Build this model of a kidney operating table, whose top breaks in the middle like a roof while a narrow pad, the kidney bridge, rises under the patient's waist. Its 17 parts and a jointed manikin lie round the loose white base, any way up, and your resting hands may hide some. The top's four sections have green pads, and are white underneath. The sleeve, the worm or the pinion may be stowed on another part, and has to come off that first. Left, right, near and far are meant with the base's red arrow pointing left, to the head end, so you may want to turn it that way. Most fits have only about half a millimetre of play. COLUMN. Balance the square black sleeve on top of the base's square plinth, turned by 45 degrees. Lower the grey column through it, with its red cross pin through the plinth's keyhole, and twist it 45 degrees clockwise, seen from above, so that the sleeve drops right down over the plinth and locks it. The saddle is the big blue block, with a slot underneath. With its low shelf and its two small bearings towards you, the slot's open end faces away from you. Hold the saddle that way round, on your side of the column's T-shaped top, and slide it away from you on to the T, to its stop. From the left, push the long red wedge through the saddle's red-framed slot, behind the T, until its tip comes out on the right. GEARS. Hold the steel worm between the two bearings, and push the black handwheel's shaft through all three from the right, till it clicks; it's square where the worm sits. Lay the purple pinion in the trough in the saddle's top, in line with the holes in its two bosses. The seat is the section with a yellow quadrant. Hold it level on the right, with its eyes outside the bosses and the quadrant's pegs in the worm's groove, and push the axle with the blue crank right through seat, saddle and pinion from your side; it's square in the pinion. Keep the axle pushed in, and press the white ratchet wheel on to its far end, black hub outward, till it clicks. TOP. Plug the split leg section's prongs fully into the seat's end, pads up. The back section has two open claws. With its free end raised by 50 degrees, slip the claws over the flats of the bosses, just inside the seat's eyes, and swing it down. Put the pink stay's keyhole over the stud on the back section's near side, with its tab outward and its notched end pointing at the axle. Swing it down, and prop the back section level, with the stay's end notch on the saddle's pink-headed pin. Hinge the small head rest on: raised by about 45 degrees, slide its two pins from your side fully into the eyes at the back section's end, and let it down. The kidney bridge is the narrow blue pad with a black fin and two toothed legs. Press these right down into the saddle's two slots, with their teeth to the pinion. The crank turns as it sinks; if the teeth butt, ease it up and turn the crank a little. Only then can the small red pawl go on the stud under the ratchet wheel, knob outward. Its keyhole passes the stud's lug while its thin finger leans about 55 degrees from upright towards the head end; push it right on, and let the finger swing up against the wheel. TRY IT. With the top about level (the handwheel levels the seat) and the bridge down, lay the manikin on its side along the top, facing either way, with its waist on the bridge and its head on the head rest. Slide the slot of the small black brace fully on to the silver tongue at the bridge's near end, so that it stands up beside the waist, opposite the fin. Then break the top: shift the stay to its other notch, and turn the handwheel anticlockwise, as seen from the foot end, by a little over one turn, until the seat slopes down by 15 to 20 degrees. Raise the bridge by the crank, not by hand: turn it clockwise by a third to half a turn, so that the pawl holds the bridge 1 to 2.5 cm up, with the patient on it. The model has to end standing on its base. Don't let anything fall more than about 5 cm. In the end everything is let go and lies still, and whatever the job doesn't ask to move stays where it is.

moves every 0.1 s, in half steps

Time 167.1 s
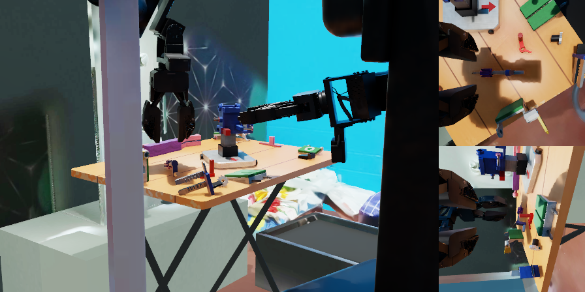C512 R511547546406521529471500404034e633506581 L471567568498600501404499471043e455474500

L501538496498498499490
L503532493497500500492
L506530492
L504532495
L505530491498498499500
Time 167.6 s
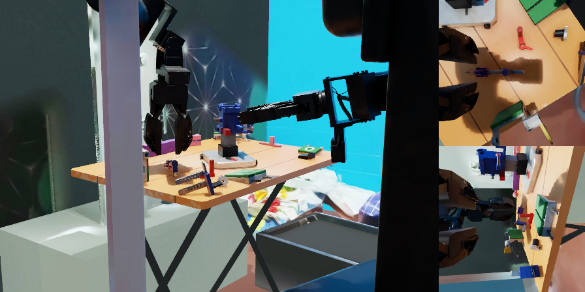C512 R511547546406521529471500404034e633506581 L470574568498600501404499470035e456476501

L505524494
L504522495
L503522497
L504516495
L504514495
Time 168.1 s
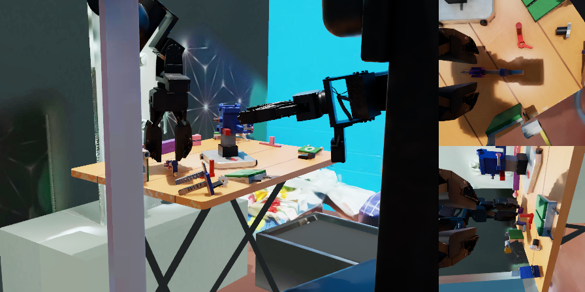C512 R511547546406521529471500404034e632506581 L470578567499600501405499470035e457478501

L503516497
L503518497
L503516497
L505512497497500500465
L505508497497500500465
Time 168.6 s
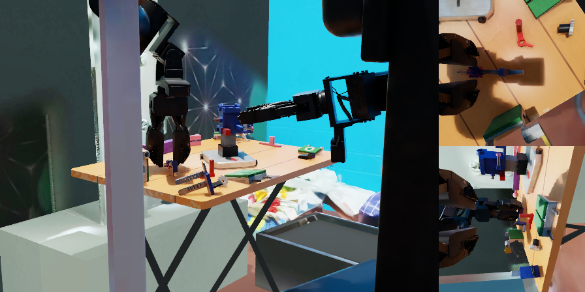C512 R511547546406521529471500404034e632506581 L470580567498600500405499470023e458478502

L504504495498500499474
L504504495498500499480
L503504497498500499480
L501504496498500499480
L501504496
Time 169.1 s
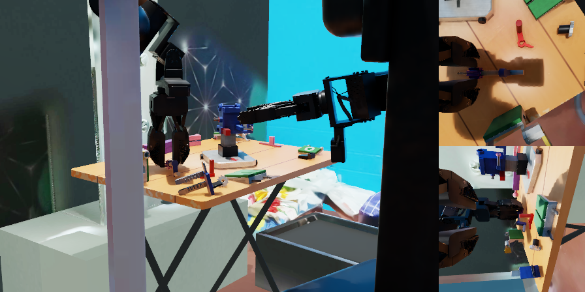C512 R511547546406521529471500404034e632506581 L471580568499600500405499470021e458478502

L504504495
L504504495
L501504496
L503504497
L504504495
L502504494
L501504496
L503504497
L504504495
L502504494
L501504496
L503504497
L503504497
L501504496
L502504494
L504504495
L503504497
L501504496
L501504496
L504504495
L504504495
L501504496
L501504496
L503504497
L504476495
L504448495
L507444495502488501490
L511452493503474503490
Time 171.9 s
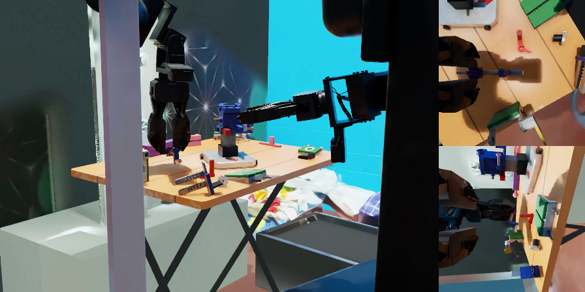C512 R511547546406521529471500404034e632506581 L471571567498600500407498464021e456476498

L522466482501466498490
L525472479501464498490
L525472479500462500490
L528472479500460500490
L528472479503460500490
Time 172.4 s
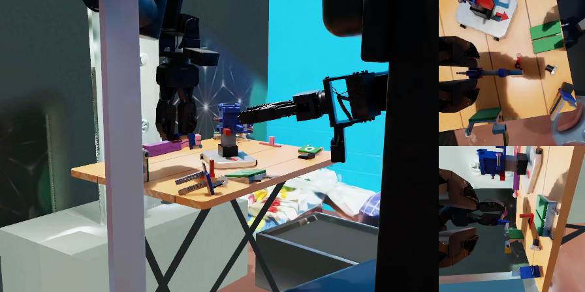C512 R511547546406521529471500404034e632506581 L476563563496600501424498435021e454477487

L527472476503462500490
L527472476501462498490
L529472477501462498490
L526472477500460500490
L526472477500460500490
